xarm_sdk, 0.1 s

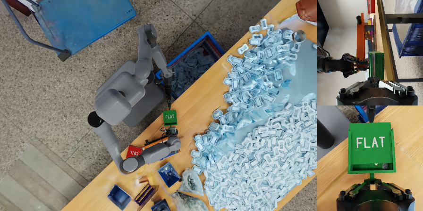R 402 78 23, -20 16 -97, 63 78 0, 9. L 296 167 27, 77 -63 0, -1 0 -100, 0. Camera 153 167 2011, 3 -2 -100, 69 72 1
right.set_servo_cartesian([402.2, 78.0, 22.8, -179.9, -14.8, 140.9])
right.set_gripper_position(87)
left.set_servo_cartesian([295.8, 167.2, 26.9, -90.1, -0.3, -129.4])
left.set_gripper_position(0)

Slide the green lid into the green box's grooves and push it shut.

right.set_servo_cartesian([402.2, 78.1, 22.8, -179.9, -14.9, 141.0])
right.set_gripper_position(0)
left.set_servo_cartesian([303.3, 159.3, 29.9, -89.7, -0.2, -129.5])
